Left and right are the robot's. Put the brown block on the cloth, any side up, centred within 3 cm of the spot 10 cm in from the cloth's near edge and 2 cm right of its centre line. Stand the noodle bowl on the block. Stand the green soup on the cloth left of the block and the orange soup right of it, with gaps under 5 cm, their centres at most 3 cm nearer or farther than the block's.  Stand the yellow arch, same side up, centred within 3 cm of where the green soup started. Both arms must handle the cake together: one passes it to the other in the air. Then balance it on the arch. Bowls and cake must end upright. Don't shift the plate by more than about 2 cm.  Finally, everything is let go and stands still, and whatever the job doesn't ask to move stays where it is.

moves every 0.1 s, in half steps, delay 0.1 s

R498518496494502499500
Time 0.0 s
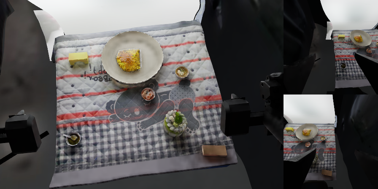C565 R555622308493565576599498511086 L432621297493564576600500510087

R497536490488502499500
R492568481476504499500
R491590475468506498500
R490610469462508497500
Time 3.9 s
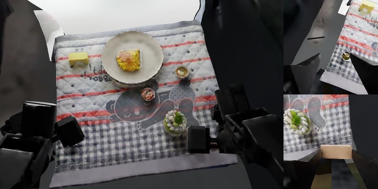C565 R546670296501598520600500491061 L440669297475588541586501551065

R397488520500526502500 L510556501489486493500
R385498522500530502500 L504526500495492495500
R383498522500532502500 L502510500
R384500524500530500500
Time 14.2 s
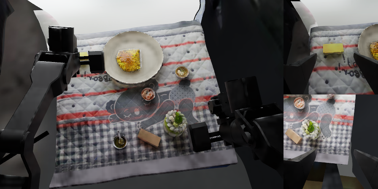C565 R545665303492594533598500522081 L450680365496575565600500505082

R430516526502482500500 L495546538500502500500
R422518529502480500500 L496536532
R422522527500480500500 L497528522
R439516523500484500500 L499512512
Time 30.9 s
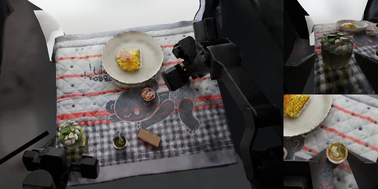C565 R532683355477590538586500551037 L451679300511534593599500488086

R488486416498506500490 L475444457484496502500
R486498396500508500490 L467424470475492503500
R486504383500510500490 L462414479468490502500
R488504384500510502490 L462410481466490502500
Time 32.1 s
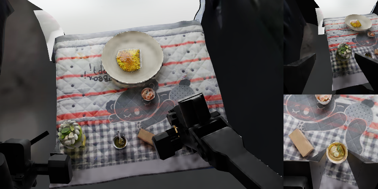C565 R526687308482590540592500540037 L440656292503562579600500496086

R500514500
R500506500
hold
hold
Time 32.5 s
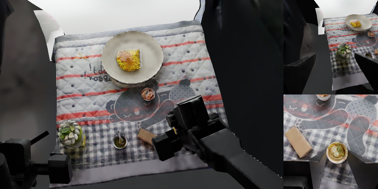C565 R526689308482590540592500540037 L440656292503562579600500496086

hold
R500500500500500500530
R498500500500500500530
R502482496500500500521
R503464490
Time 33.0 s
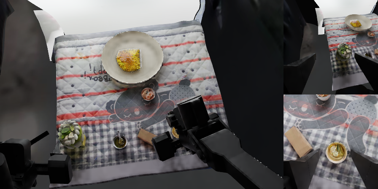C565 R526688308482590540592500540068 L440656292503562579600500496086

R491452509498500500500
R479452528496498498500
R454460563494496497500
R437472587492496497500
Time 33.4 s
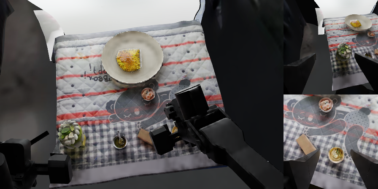C565 R520678316483591537591501541066 L440656292503562579600500496086

R430480594490494497500
R433482593491494495500
R449486572494496497500
R464490552496498498500
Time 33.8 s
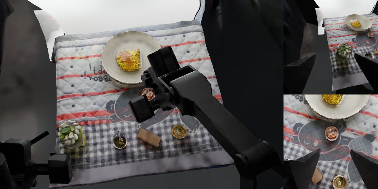C565 R509676331484594531590501544066 L440655292503562579600500496086

R481496524
R495498507
hold
hold
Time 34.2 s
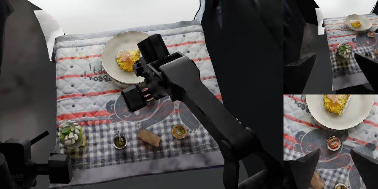C565 R507676334484594530590501544066 L440655292503562579600500496086

hold
R497518506
R493534511
R492550517
R490556519
R490546515
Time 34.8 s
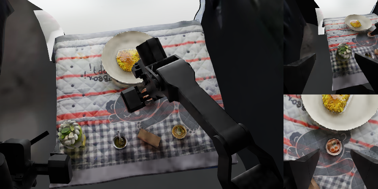C565 R505686337485594530590501544066 L440655292503562579600500496086

R495534511
R497514508
R498504502
hold
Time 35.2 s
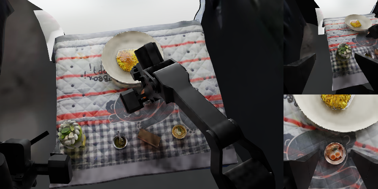C565 R505689338485594530590501544066 L440655292503562579600500496086

hold
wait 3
R500498500500500500464
R500498500500500500464
R500500500500500500479
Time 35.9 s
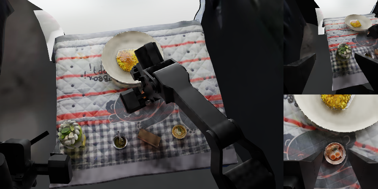C565 R505689338485594530590501544038 L440655292503562579600500496086

R500500502500500500493
R502482498500500500493
R501462494500498500493
R501448478
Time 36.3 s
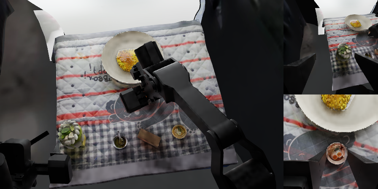C565 R505686338485594530590501544038 L440655292503562579600500496086

R500444464500496500490
R500466430500492500490
R499484407500488500490
R499502391498486500490
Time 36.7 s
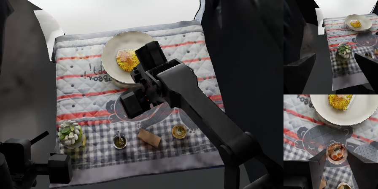C565 R505678326483594529587500549038 L440655292503562579600500496086

R499504389498486500490
R499514409500488500490
R497524427500490500490
R501528460
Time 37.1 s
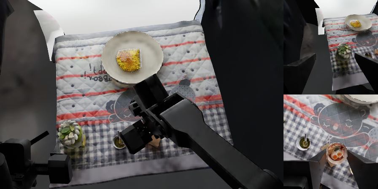C565 R505680306481594527582501557038 L440655292503562579600500496086

R500526484
R500522500
R500524500
R500514500
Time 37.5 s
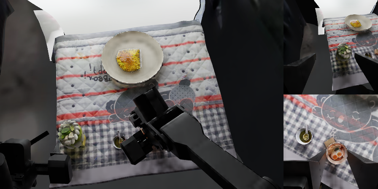C565 R505684305480594527582501557038 L440655292503562579600500496086

R500506500
hold
hold
R500500500500500500529
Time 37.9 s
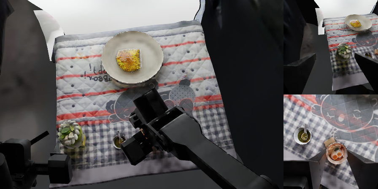C565 R505684305480594527582501557038 L440655292503562579600500496086

R498500498500500500529
R502480496500500500521
R505458493
R525438491500502500500
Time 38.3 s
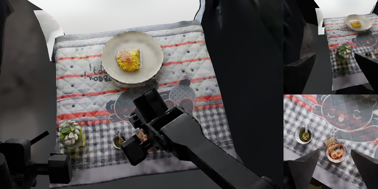C565 R505681304480594527582501557067 L440655292503562579600500496086

R542430489500506500500
R573436495500510500500
R597448499500512500500
R613460501500514500500
